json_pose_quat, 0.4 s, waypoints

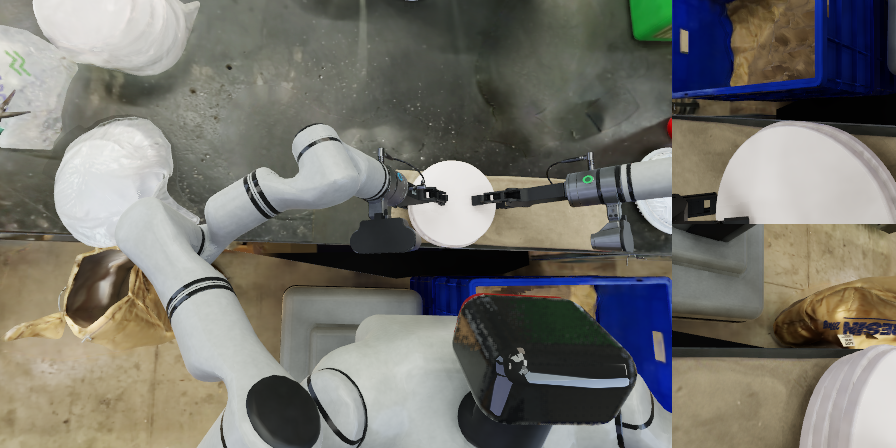R 283 -153 51, -2 63 -78, -3 78 63, 62. L 278 -26 50, 2 -63 -78, -3 78 -63, 62. Camera 140 203 723, 13 -10 -99, 3 -99 10
{"right": {"position": [0.283, -0.153, 0.051], "rotation": [0.006, 0.018, -0.942, -0.335], "gripper": 0.062}, "left": {"position": [0.278, -0.026, 0.050], "rotation": [0.006, -0.016, 0.943, -0.331], "gripper": 0.062}}

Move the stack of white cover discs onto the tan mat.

{"right": {"position": [0.283, -0.150, 0.051], "rotation": [0.006, 0.019, -0.939, -0.342]}, "left": {"position": [0.277, -0.034, 0.052], "rotation": [0.006, -0.015, 0.940, -0.341]}}
